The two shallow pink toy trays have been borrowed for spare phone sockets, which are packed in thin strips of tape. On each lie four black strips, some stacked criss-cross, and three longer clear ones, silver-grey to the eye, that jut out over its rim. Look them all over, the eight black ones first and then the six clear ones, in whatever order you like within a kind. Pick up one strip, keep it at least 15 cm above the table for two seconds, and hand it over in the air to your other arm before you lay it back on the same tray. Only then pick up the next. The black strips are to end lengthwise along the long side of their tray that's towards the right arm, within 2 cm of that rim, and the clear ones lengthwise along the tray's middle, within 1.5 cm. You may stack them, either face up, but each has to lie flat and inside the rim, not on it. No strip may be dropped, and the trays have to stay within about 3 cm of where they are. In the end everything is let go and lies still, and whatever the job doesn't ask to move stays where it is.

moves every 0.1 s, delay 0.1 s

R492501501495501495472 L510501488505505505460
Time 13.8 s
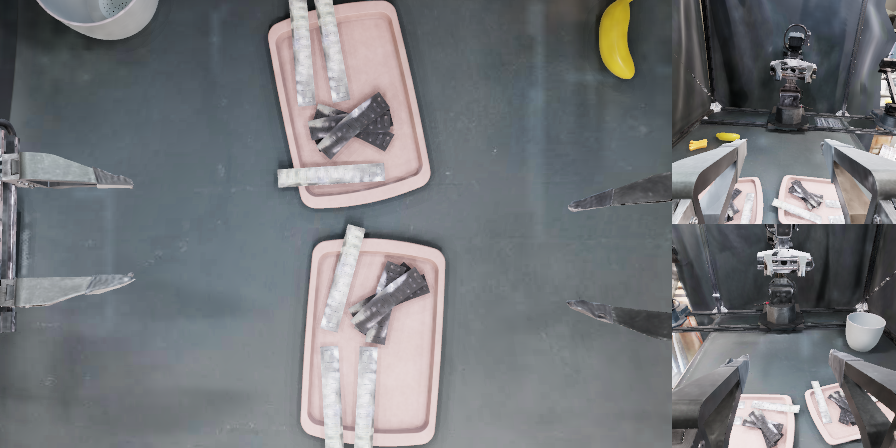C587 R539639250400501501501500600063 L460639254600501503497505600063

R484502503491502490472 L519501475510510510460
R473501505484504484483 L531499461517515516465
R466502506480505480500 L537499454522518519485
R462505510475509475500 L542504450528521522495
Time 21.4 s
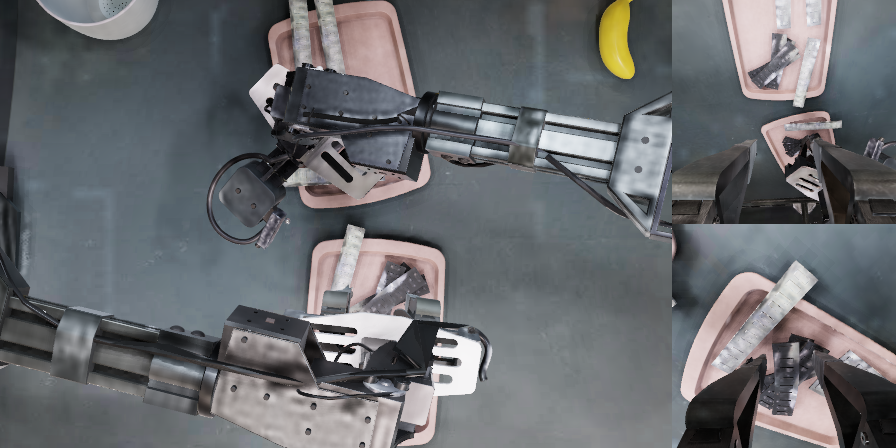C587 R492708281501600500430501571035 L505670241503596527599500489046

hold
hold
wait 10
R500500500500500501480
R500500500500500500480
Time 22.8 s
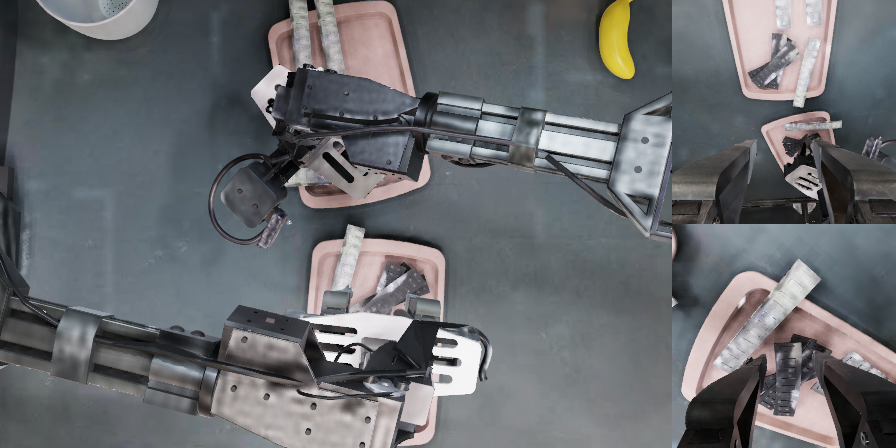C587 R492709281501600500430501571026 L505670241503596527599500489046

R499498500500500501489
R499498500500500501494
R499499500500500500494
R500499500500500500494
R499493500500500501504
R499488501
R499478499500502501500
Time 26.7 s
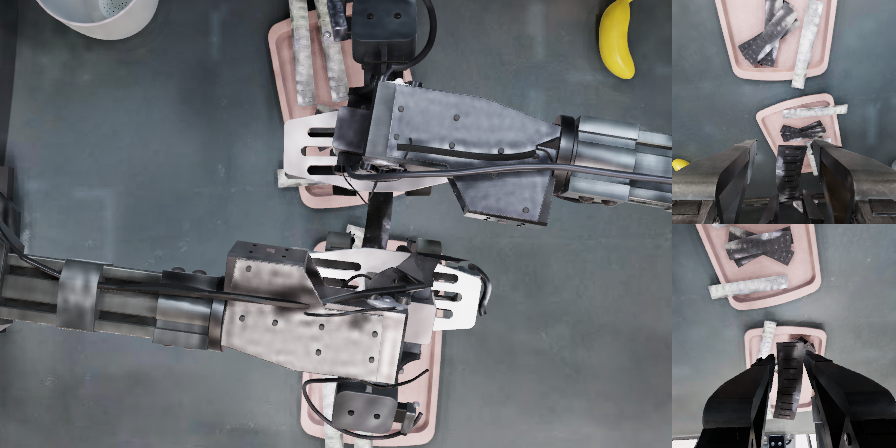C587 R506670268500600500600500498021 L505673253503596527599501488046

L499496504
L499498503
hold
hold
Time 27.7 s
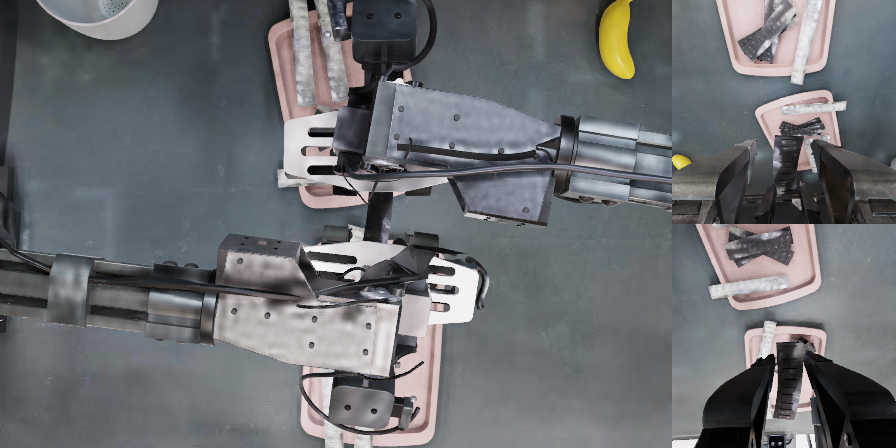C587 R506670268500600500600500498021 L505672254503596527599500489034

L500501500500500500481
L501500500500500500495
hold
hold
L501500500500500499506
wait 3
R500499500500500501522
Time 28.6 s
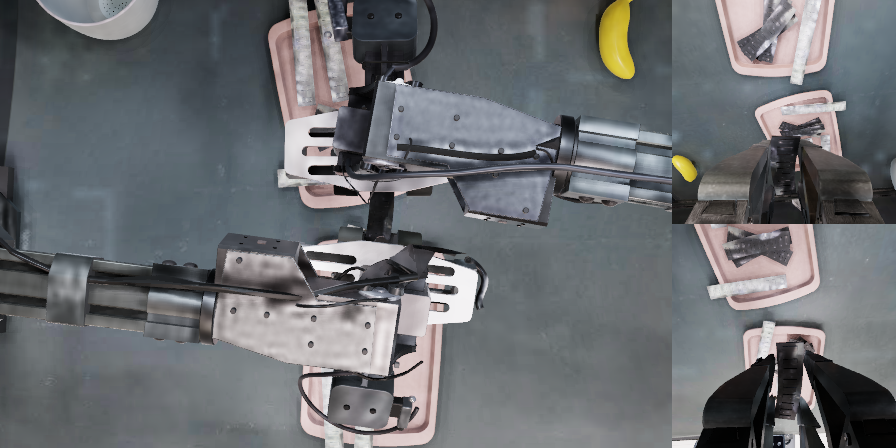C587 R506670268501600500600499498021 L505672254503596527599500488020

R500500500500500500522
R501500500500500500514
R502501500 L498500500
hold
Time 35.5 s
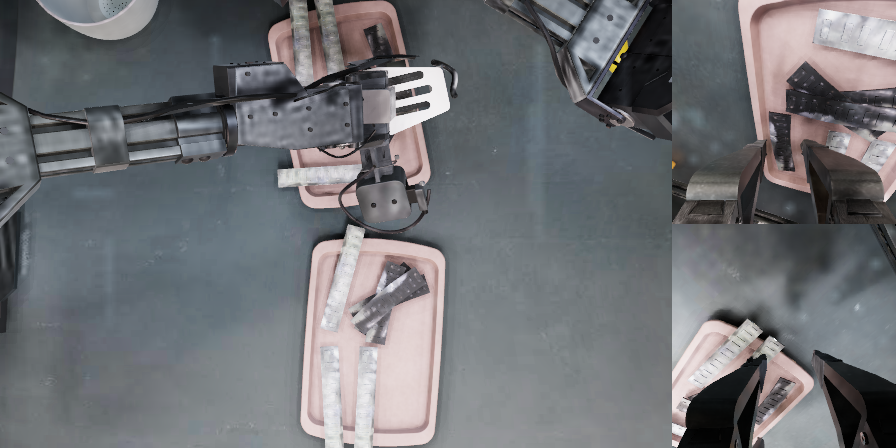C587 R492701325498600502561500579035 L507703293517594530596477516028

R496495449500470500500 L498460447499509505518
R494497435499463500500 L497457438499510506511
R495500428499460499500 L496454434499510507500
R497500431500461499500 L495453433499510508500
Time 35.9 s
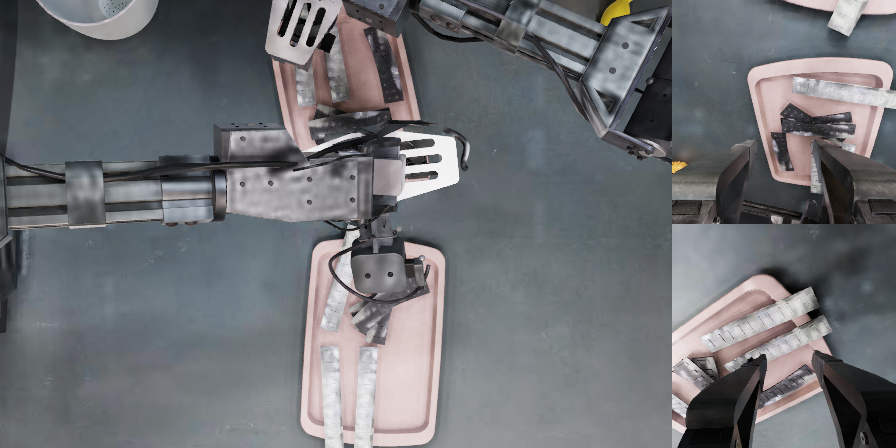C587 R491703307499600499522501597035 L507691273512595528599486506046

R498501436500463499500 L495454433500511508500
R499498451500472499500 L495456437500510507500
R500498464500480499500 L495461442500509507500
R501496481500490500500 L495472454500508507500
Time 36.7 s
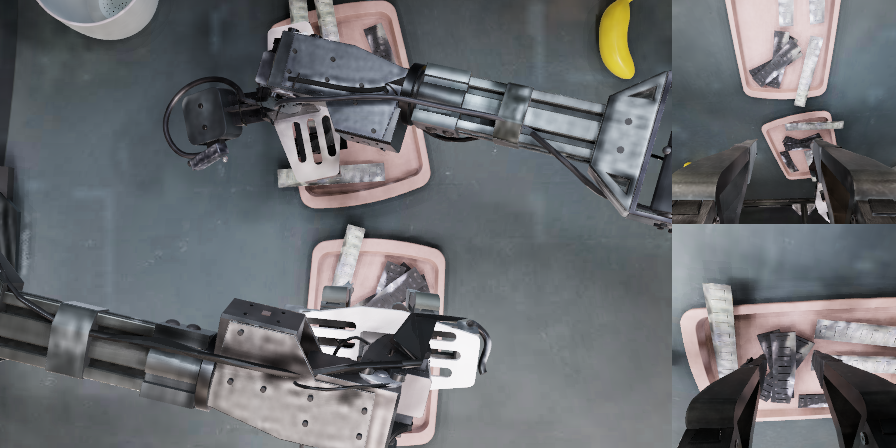C587 R490706287502600499482501598035 L505670241504596527599498490046

R501493498
R500494498
R500497498
R500499498
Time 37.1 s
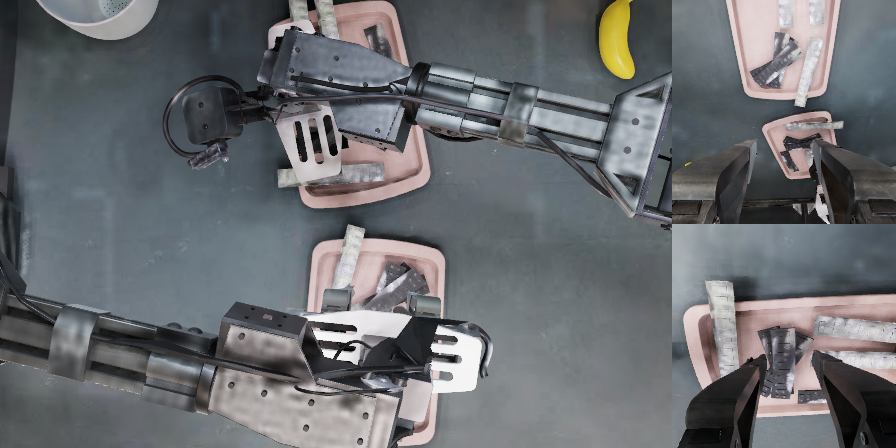C587 R490704287501600500482500598035 L505670241504596527599498490046

hold
hold
hold
hold
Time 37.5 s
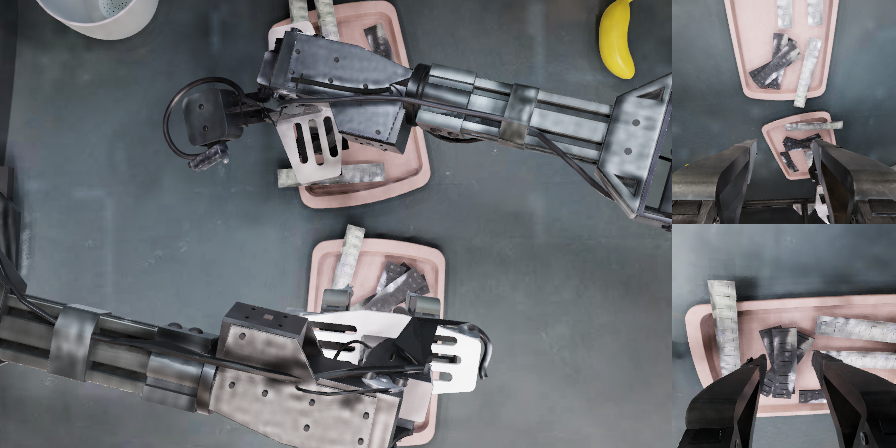C587 R490704287501600500481501598035 L505670241504596526599499489046

hold
R499502499
R499505498
R499511499
R499516499
R499516500
R501517499
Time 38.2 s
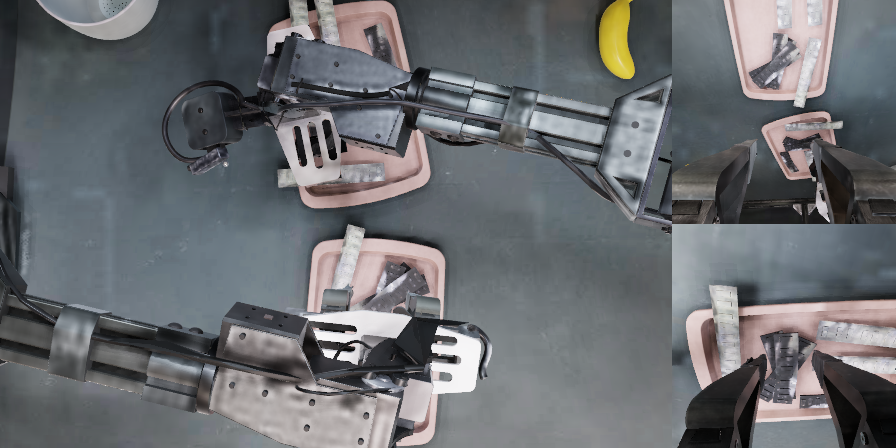C587 R489705286499600500481500598035 L505670241504596526599499489046

R502516500
R503516500
R502514500
R502513500
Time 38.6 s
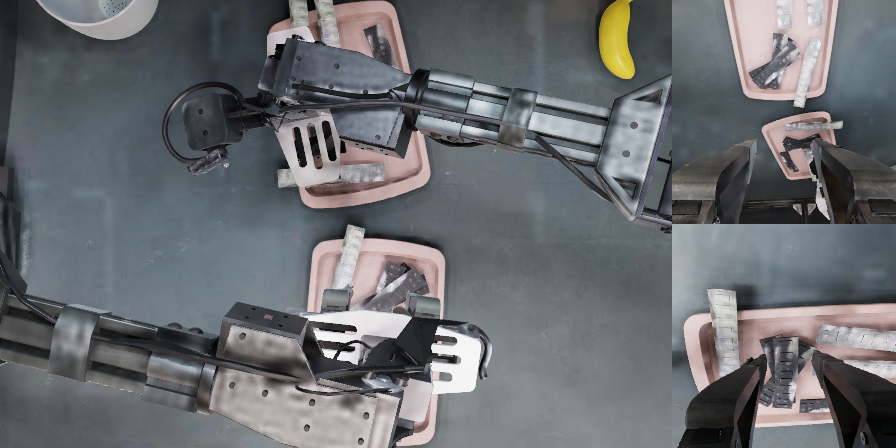C587 R489706286499600500481499598035 L505670241504596526599499489046

R503513500
R502512500
R502509500
R501505500
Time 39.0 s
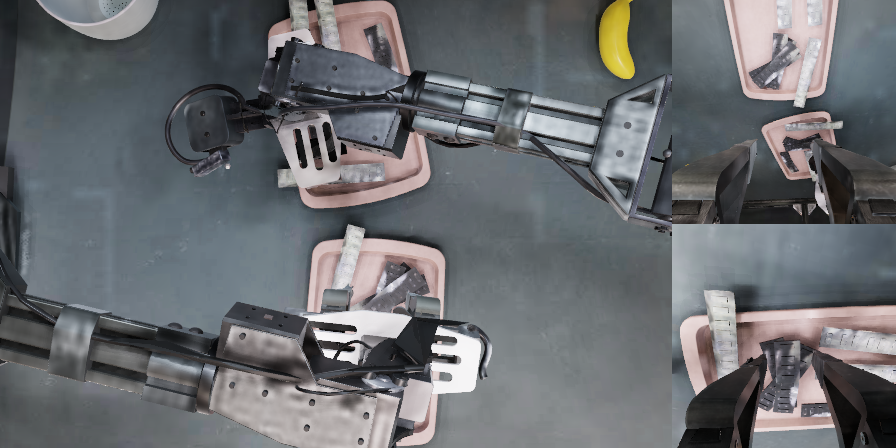C587 R489709286501600500481500598035 L505670241504596526599499489046

R500502500
hold
hold
hold
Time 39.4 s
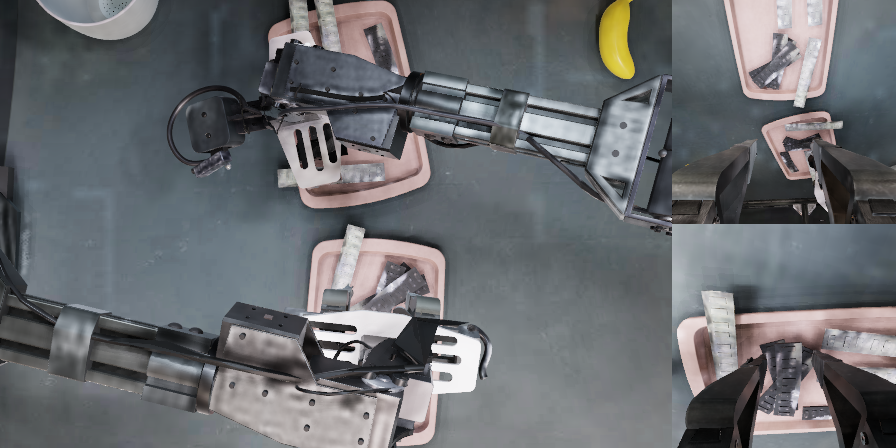C587 R489709286501600500481501598035 L505670241504596526599499489046

hold
R500500501500500500480
R500500501500500500480
R500499501500500500489
R499499500500500500494
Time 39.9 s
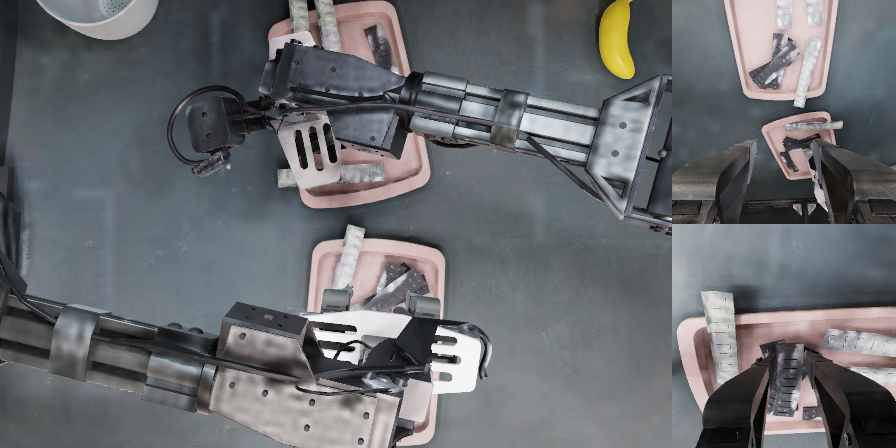C587 R489710286501600500481501598021 L505670241504596526599499489046

R499499500500500501494
R499499501500500501494
R500494500500500500504
R500489500
R501478499500503500500
R501469498500507501500
R503461494500518502500
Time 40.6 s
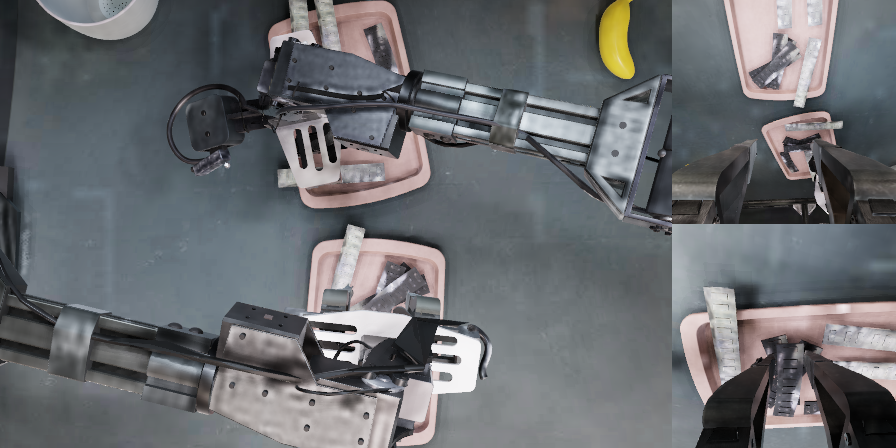C587 R491707286504600499485502599021 L505670241504596526599499489046

R505456491501527503500
R508457486501537503500
R513460482501543502500
R517460479500549501500
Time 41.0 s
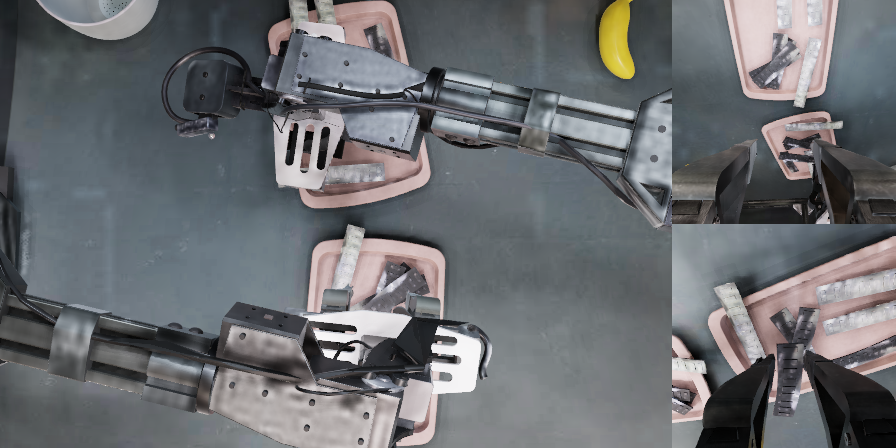C587 R493695282502600499530500595021 L505670241504596526599499489046

R519459478500552501500
R520459478500553501500
R520461478500553501500
R519463480500549500500
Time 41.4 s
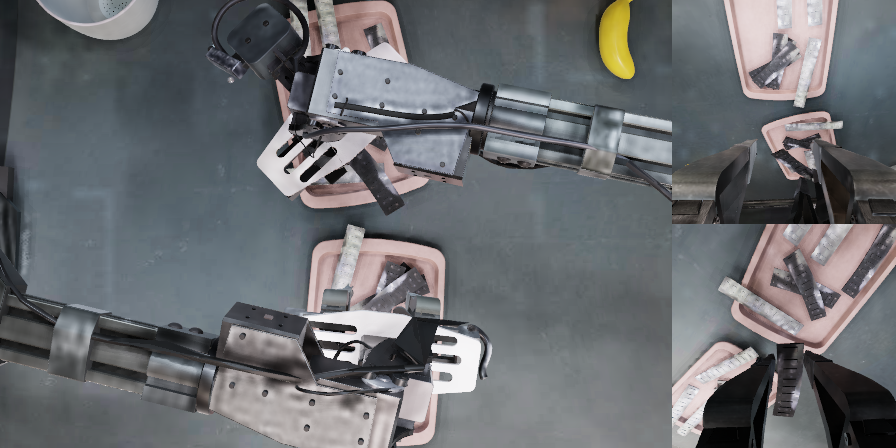C587 R500682275501600499585500553021 L505670241504596526599499489046

R518466481500545500500
R516472485501536500500
R514478487501530500500
R510486492501518500500 L500503502
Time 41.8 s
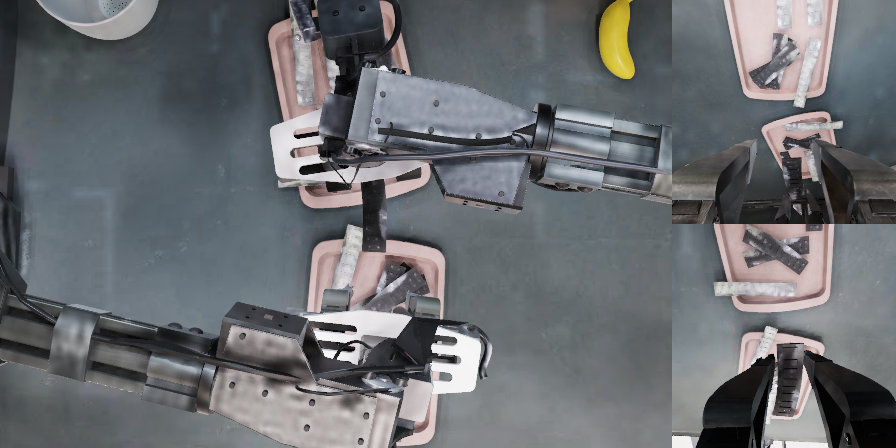C587 R504672269500600499600500505021 L505670241504596526599499489046

R507492496500509500500 L500504502
R504496498 L499506508
R504498500 L499507514
R504498500 L499504519
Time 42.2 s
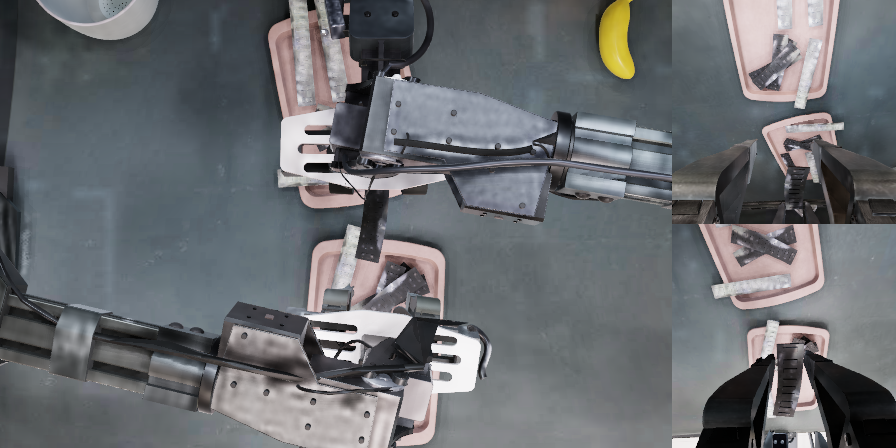C587 R505670268500600499600500497021 L505672241504596526599499488046

R503498500 L499500525
R503498500 L498498526
R502498501 L498495526
L499495523
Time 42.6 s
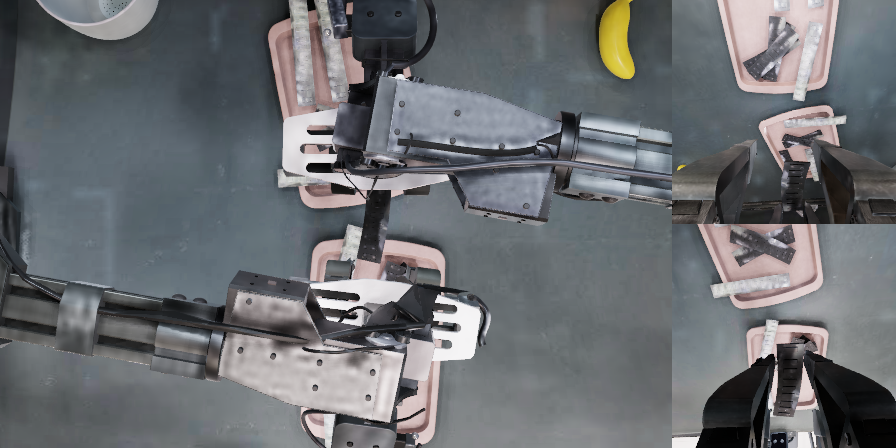C587 R505670268500600499600500497021 L505674249503596526599500488046

L499495520
L498496513
L498495509
L497495506
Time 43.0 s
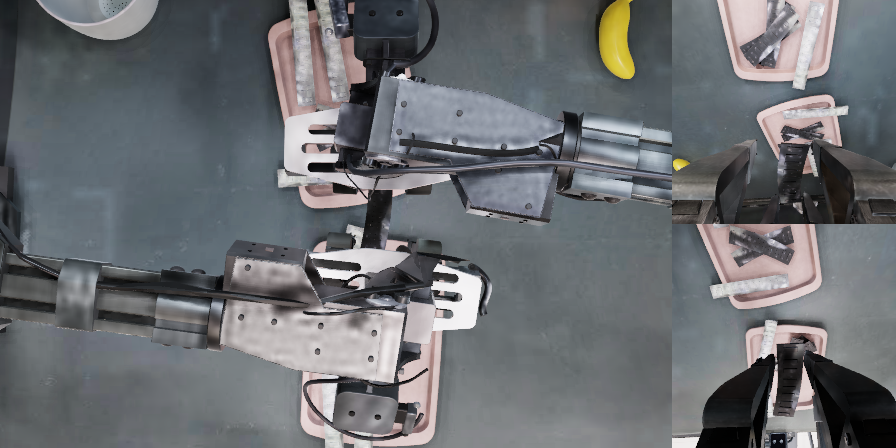C587 R506670268500600499600500497021 L505674253503596526599500489046

L497495504
L498495504
L498495504
L498495504
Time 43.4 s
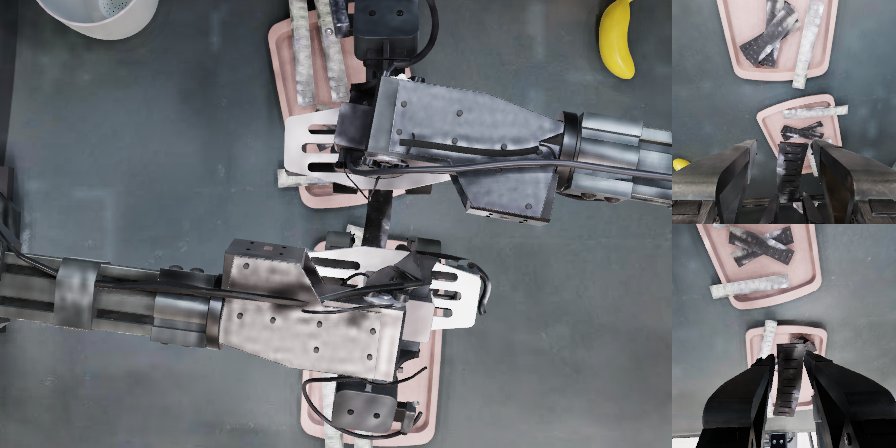C587 R506670268500600499600500497021 L505673253503596526599500489046

L499496504
L499498502
hold
hold
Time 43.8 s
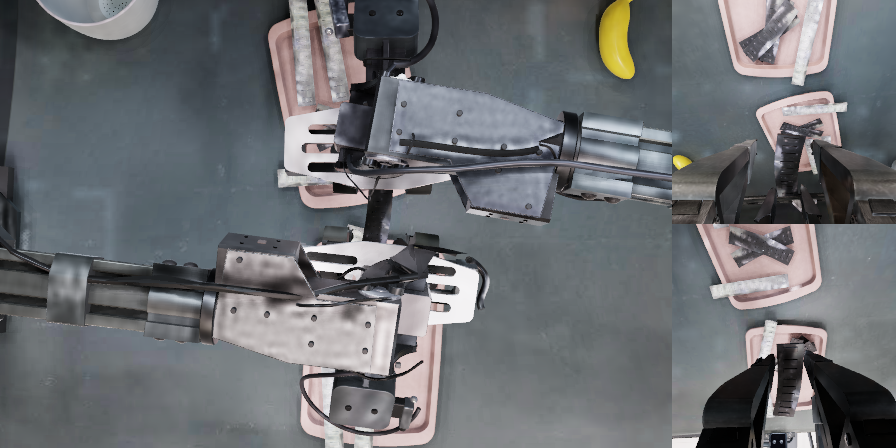C587 R506670268500600499600500497021 L505672254504596526599499489046

hold
hold
L500500500500500500469
L500500500500500500469
L500500500500500500481
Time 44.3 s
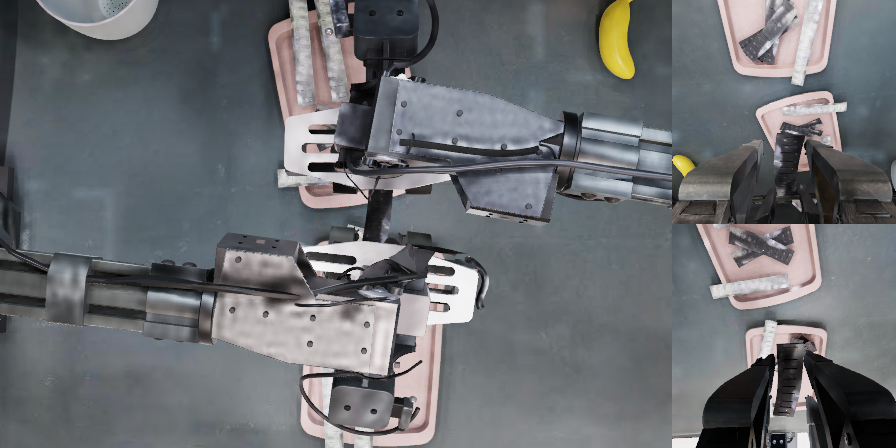C587 R506670268501600499600499497021 L505672254503596526599500489020

L501500500500501500495
L501499500500501500495
L501500500500500500495
L501500500500500500506
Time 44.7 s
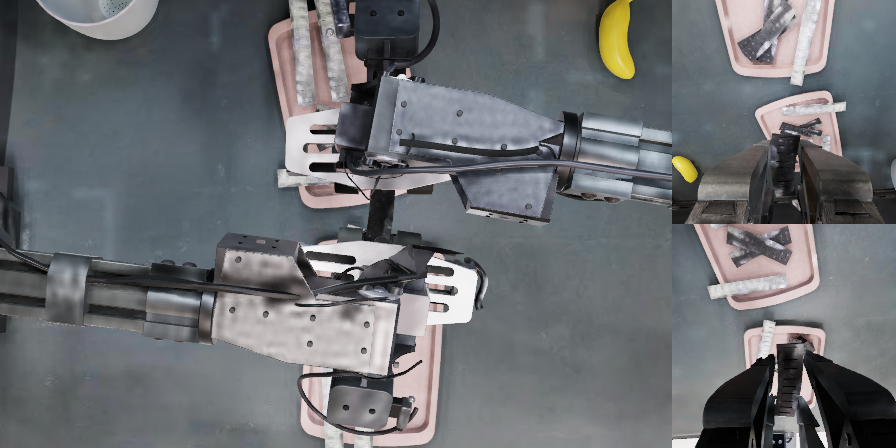C587 R506670268500600499600499497021 L505672254503596526599500488020

hold
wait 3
R500501500500500500522
R500501499500499500522
R501500499500500499514
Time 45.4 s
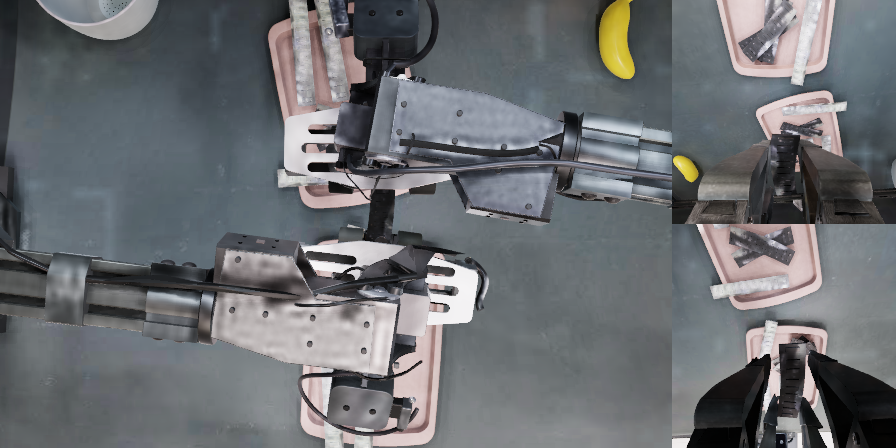C587 R505670268499600499600501497041 L505672254504596526599499488019

hold
hold
hold
hold
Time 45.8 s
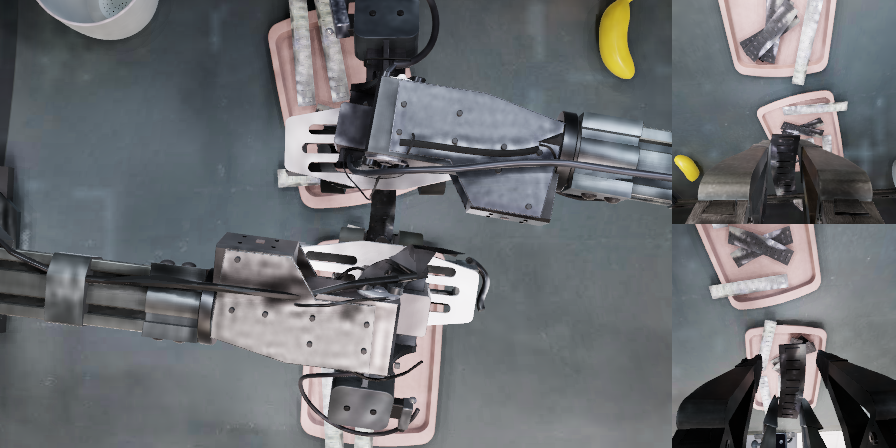C587 R506670268500600499600500497042 L505672254504596526599499488019

R500500500
R499499500 L499502500
R499496511 L500507499
R499492521 L500512499
R496502543500493500500 L500521509500497499500
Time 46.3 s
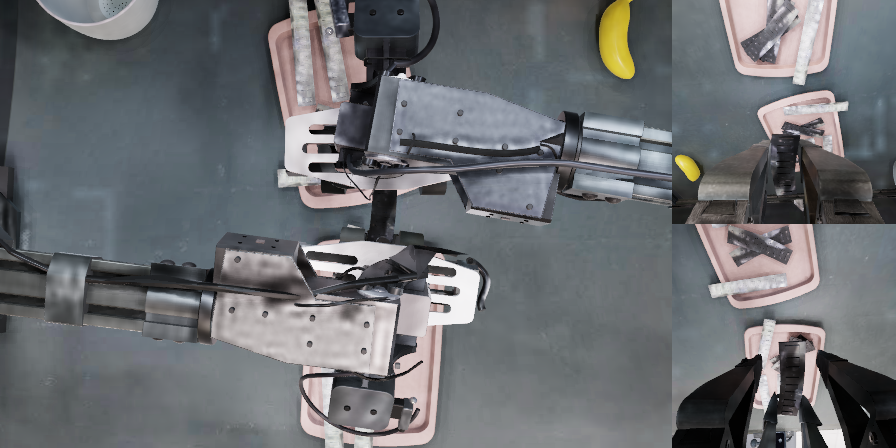C587 R506668269500600499600500498042 L505673254504596526599499488019

R493513563500488500500 L500528520500495498500
R486531576500476500500 L502533539500491496500
R481542581501467500500 L503534553500488495500
R480545575501465500492 L504536563500487494500
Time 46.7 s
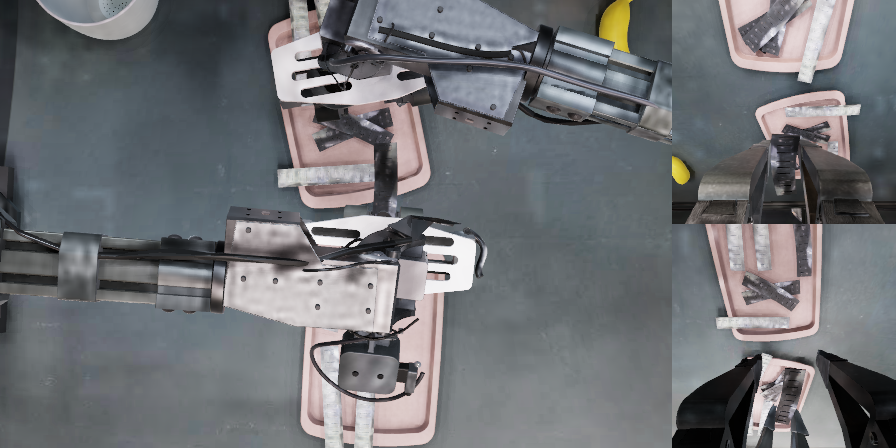C587 R502676292501600499596499528042 L507683264507596526600494495019

R481542568500467500492 L505540567501486493500
R487527548500480501500 L504542564501486494500
R494513531500491501500 L504541561501487494500
R497503515 L502536550501490495500
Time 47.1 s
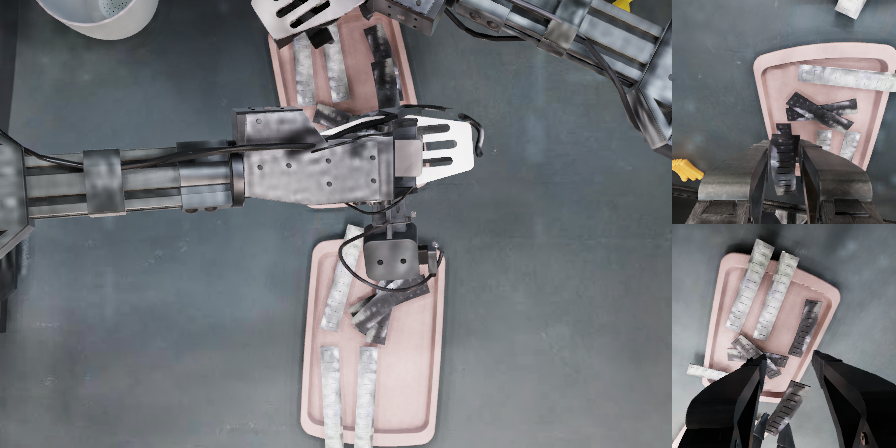C587 R497687310501600499584500554035 L509695287511595528598485511019

R498500508 L502532540500492496500
R499500504 L500526523500495498500
R500499504 L499522509500497499500
R500500504 L499517501
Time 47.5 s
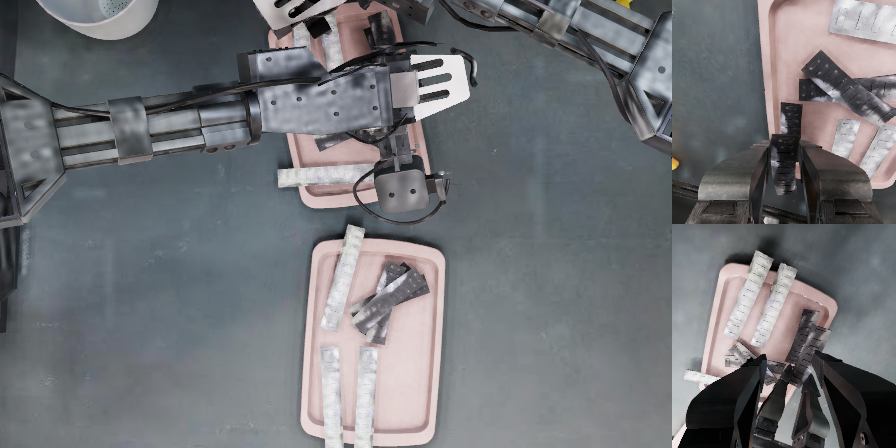C587 R497687310501600499584500555034 L510704299513595530597481518019

R500500504 L498517499
R500500504 L497514498
R500500503 L497512498
L497508498
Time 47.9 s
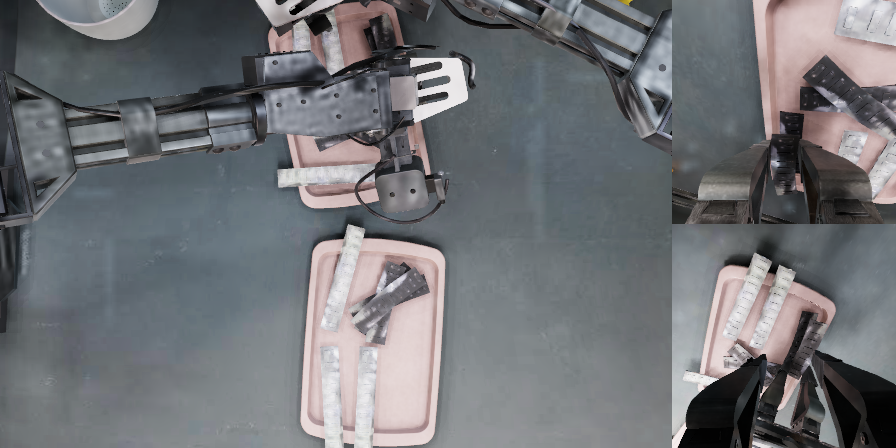C587 R497687312501600499584500555034 L510708299513594530597481518019

L496506498
L497504498
L497504498
L497504498
L497504498
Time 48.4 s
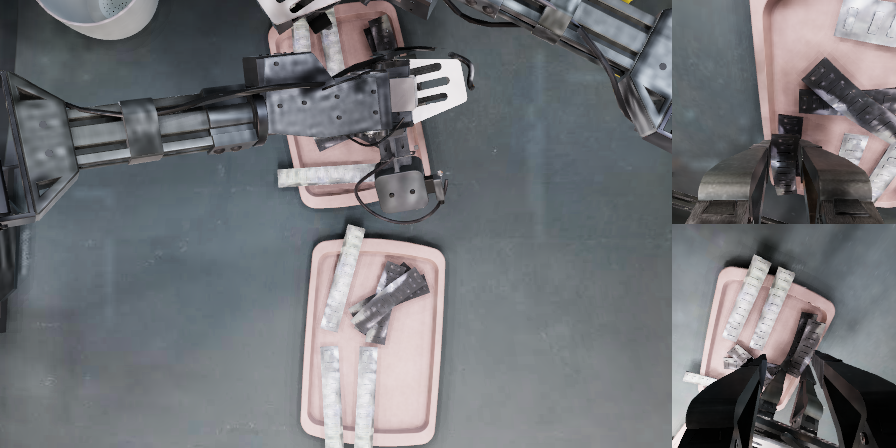C587 R497687312500600499584500555034 L510708299513595530597481518019

L498502499
L499501499
hold
hold
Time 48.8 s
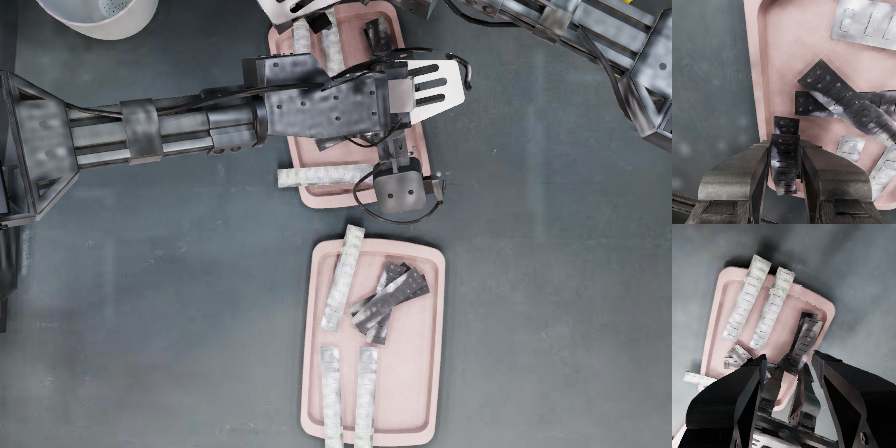C587 R497687312500600499584500555034 L509709298512595530597482519019

hold
hold
L501499499500500500514
L500500499500500500509
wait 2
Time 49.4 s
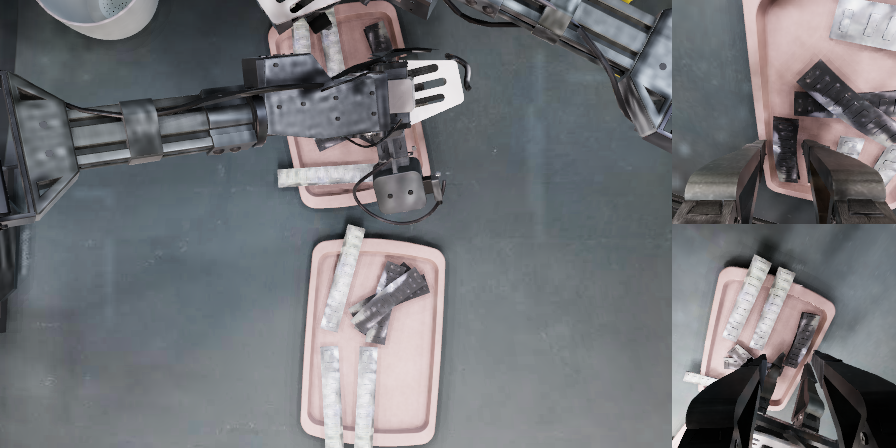C587 R497687312500600499584500555034 L509709298512595530597482519029

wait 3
L500495499
L499492499
L499484495
L499475492
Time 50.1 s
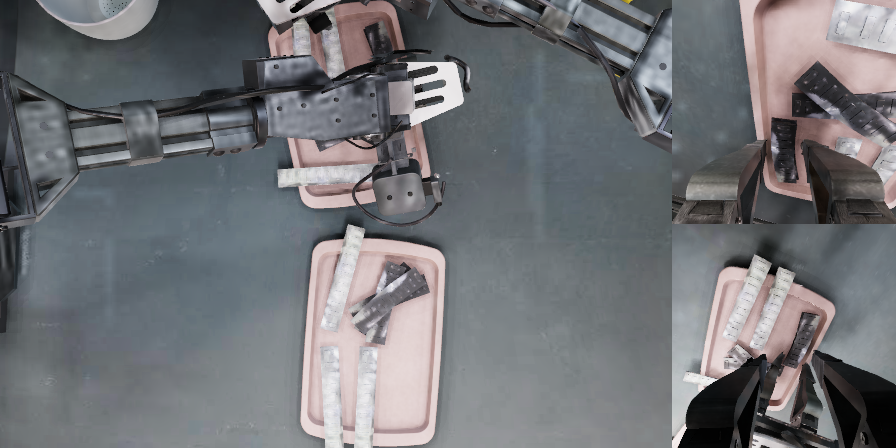C587 R497687312500600499584500555034 L509709298511595530597483519029

R500503495500496500500 L500466480500503500500
R499506490500493500500 L500461470500505501500
R500514479500486500500 L500458456500508502518
R500518468500480500500 L500455446501509503518
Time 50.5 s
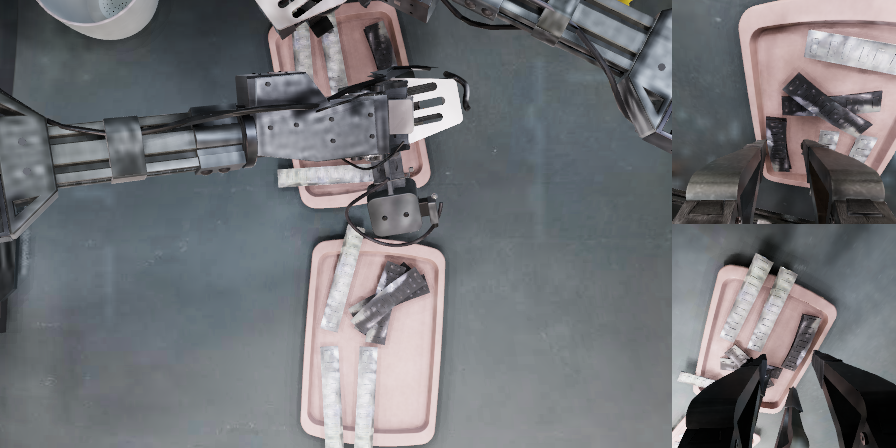C587 R497691310501600499579500561034 L507700289508595529598487515036

R498518459501474501500 L500452439501510503511
R498519455501472501500 L500451434501511504500
R498519457501473501500 L499450435501511504500
R500518460500475501500 L498451436501511504500
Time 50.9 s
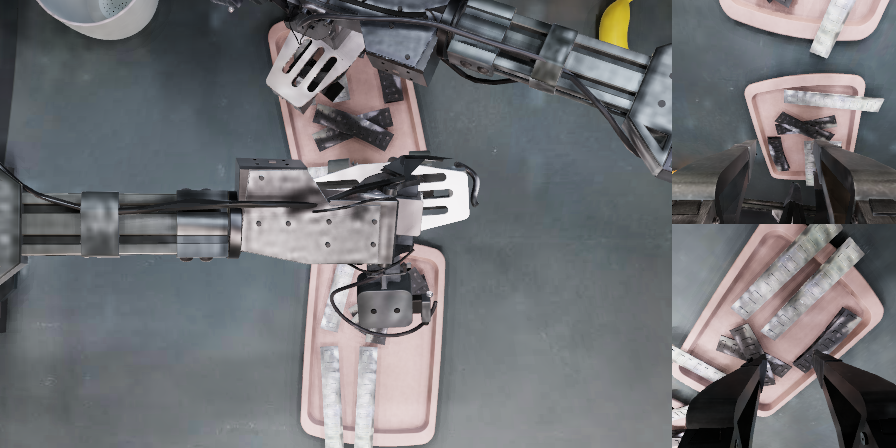C587 R496701296502600499555500584034 L506687266505595530600494503046

R501512470500481501500 L498454442501510503500
R501506478501486501500 L498457447501509503500
R500500488501493501500 L498467460501507502500
R500496494500497501500 L499477471501506502500
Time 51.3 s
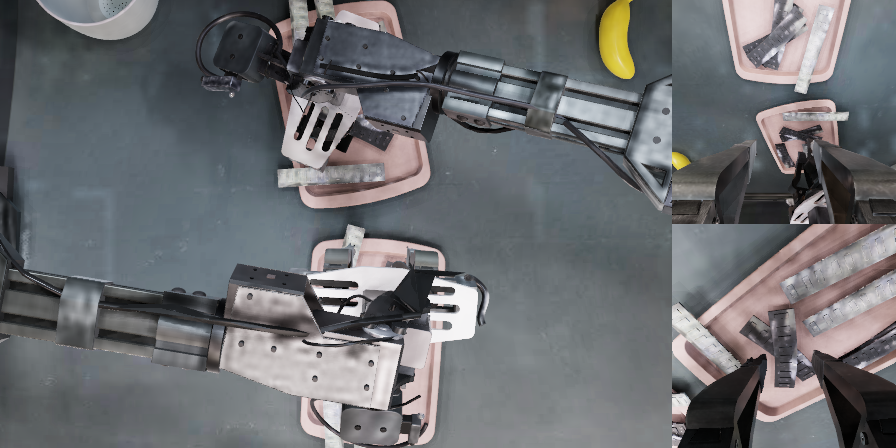C587 R496706288502600499538500593034 L505673247504595531600498493046

R501494497 L501488486500503501500
R501494497 L502494495
R501494497 L502498501
R501494497 L502499501
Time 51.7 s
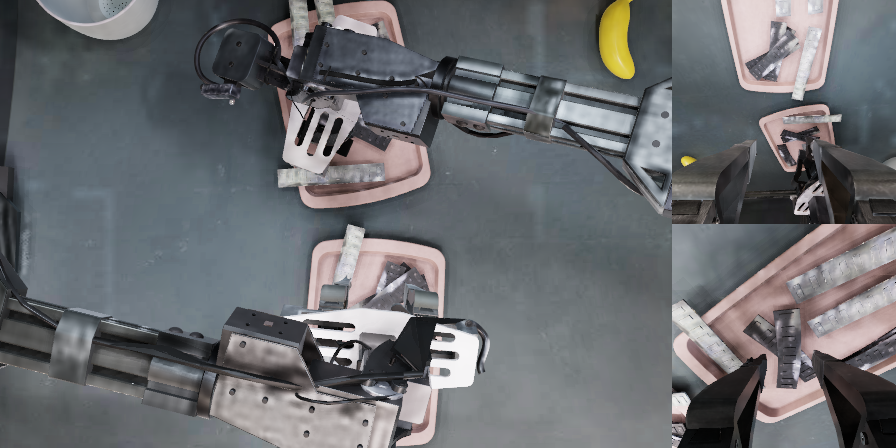C587 R496706288502600499537500593034 L505670243503595531600500490046

R500495499 L502499501
R501497499 L502498501
L502499502
L501499502
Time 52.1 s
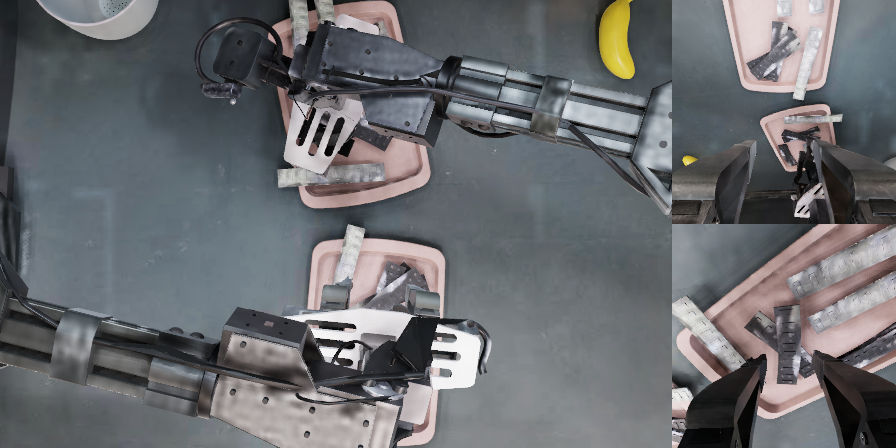C587 R497705287501600499537500593034 L505670243504595531599499490046

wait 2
R500503499
R500506499
R499511499
R499516498
